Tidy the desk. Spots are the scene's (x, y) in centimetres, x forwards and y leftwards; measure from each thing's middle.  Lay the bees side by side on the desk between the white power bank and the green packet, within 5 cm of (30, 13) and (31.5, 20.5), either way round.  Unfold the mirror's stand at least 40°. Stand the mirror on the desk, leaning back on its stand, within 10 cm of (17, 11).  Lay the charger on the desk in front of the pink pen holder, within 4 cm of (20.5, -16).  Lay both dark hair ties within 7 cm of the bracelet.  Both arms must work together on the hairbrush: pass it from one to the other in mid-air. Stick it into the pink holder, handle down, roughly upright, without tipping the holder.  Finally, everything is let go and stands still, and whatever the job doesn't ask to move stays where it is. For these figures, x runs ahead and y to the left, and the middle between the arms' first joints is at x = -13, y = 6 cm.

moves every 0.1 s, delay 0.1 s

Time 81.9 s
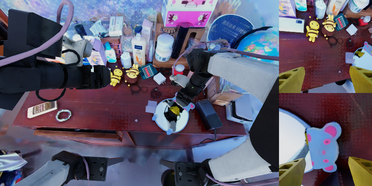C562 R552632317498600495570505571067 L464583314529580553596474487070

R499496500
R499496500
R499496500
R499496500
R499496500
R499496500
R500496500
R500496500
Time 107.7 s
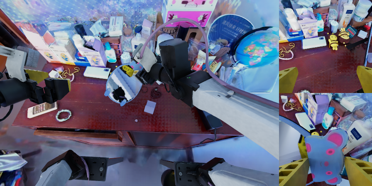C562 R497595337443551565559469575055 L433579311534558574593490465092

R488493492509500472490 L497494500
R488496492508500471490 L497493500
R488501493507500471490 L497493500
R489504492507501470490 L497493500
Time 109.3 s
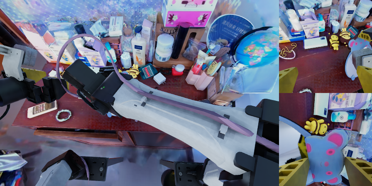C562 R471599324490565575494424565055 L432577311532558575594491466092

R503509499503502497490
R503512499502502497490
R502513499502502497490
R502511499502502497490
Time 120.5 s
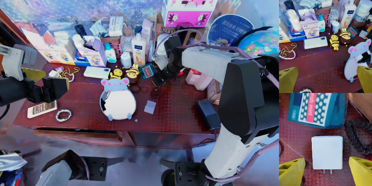C562 R526635348480595525579501562069 L432577311532558575594491466092

R495505508503501502500
R495504508503500502500
R495505507
R494505506
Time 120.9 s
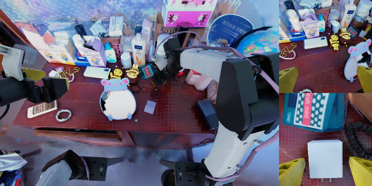C562 R526637350479594526580501561069 L432577311532558575594491466092

R494505506
R495503505
R495500504
R495498503502499501492
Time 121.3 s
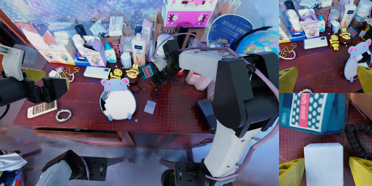C562 R526639350479594526580501560069 L432577311532558575594491466092

R495498502502499501492
R495498502502499501484
R495498502502499501484
R496498502502500501484
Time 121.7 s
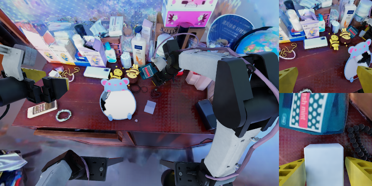C562 R525639351479594527580500560054 L432577311532558575594491466092

R496498502501500501484
R497497502501500501484
R497497502501499501492
R497497502501499501492
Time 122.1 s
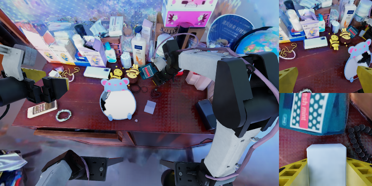C562 R525639351479594527580501560046 L432577311532558575594491466092

R497497502501499501492
R497497502
R497497502
R497497502
R497497502
R497498502
R497497502
R497498502
R497498502
R497497502
R497497502
R498498502
R499498502
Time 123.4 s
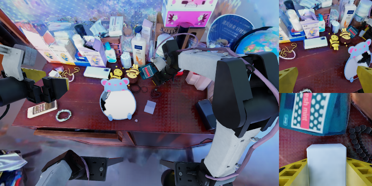C562 R525639350479594527580501561046 L432577311532558575594491466092

R499498503
R499498503
R499498503
R499498503
R499498503
R499498503
R499498503
R499498502
R500498502
R500498502
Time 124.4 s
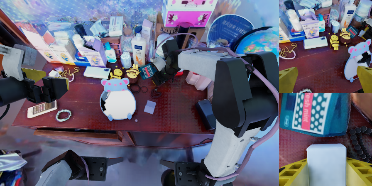C562 R524639351478594527579501561046 L432577311532558575594491466092

R500498502
R500498502
R501481500
R502465498
R506455494501501500490
R511450488501502500490
R521457480502510500490
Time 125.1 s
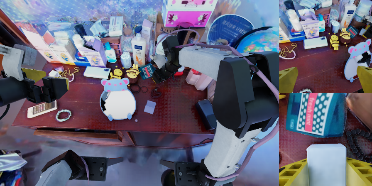C562 R524634351478594526579502561046 L432577311532558575594491466092

R528468475502517500490
R538484469500523500490
R544496468499527499490
R534498480501521498490
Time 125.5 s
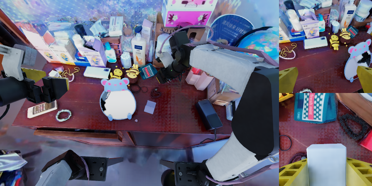C562 R530626343480594529586502551046 L432577311532558575594491466092

R533496482503522498490
R534493482504523498490
R530493484504519499490
R534493483504521498490
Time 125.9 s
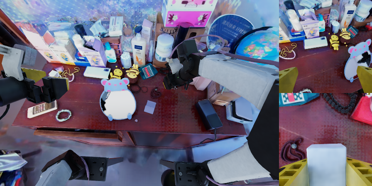C562 R539628335487595530594503533046 L432577311532558575594491466092

R536495482504523498490
R531496483503519498490
R533497482503521498490
R533499482504522498490
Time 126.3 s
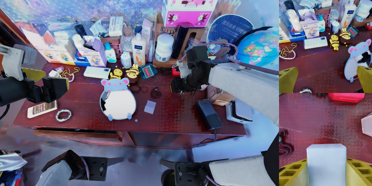C562 R547628330492594532599503516046 L432577311532558575594491466092

R528500483503519498490
R523506489503515497490
R517510496504510497490
R514513496503507497490
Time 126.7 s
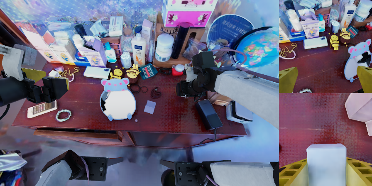C562 R552631325497594533600502502046 L432577311532558575594491466092

R513513498503506498490
R511511501503505498490
R510511501503504498490
R509512499501504497490
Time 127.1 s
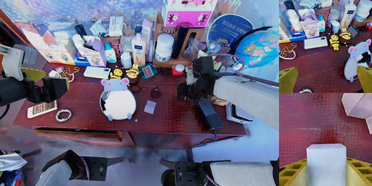C562 R554634325498594535600502499046 L432577311532558575594491466092

R508511498501503497490
R508511498501503497490
R508511497501503497490
R508510497500503497490
